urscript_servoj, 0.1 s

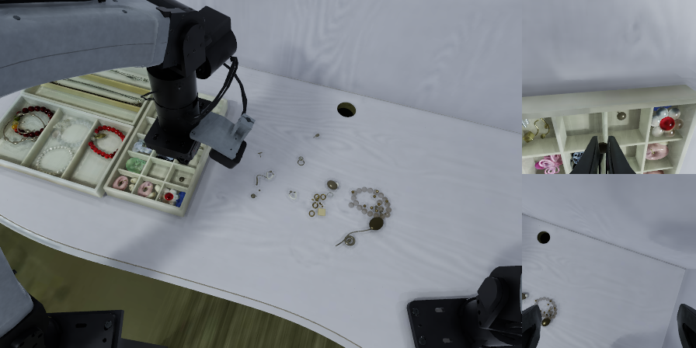R joints -13 78 99 -85 -5 -12, 276 -358 306, 46 -2 -89, 0 -100 2, 98. L joints -36 110 79 -65 0 74, 267 119 51, -8 5 -100, -94 33 9, 8. Camera -34 27 567, 46 -5 -89, -4 -100 3
servoj([-0.2311, 1.3558, 1.7304, -1.4766, -0.0913, -0.2152]) # right
rq_move(0) # right
servoj([-0.6221, 1.9227, 1.3861, -1.1300, 0.0008, 1.2848]) # left
rq_move(235) # left

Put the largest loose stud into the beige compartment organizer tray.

servoj([-0.5964, 1.8848, 1.3473, -1.0455, -0.0002, 1.3040]) # left
rq_move(248) # left
